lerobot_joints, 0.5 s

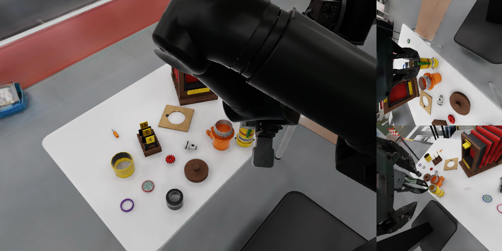R joints -47 -53 60 -145 -166 -42 -74, 315 -39 238, 7 44 -90, -78 -54 -32, 92. L joints 62 158 25 -136 -68 12 -35, 317 18 132, 34 -40 -85, 77 64 0, 14. Camera 73 535 789, 45 -44 -77, -70 -71 0
{"right_j1.pos": -47.1, "right_j2.pos": -53.3, "right_j3.pos": 59.6, "right_j4.pos": -144.8, "right_j5.pos": -166.0, "right_j6.pos": -41.6, "right_j7.pos": -73.7, "right_grip.pos": 99, "left_j1.pos": 61.7, "left_j2.pos": 158.0, "left_j3.pos": 25.3, "left_j4.pos": -135.9, "left_j5.pos": -67.9, "left_j6.pos": 12.3, "left_j7.pos": -35.1, "left_grip.pos": 15}

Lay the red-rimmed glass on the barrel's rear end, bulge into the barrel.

{"right_j1.pos": -42.7, "right_j2.pos": -59.3, "right_j3.pos": 56.1, "right_j4.pos": -143.5, "right_j5.pos": -168.9, "right_j6.pos": -29.2, "right_j7.pos": -65.6, "right_grip.pos": 99, "left_j1.pos": 57.0, "left_j2.pos": 155.4, "left_j3.pos": 24.1, "left_j4.pos": -140.4, "left_j5.pos": -67.8, "left_j6.pos": 11.2, "left_j7.pos": -35.1, "left_grip.pos": 14}
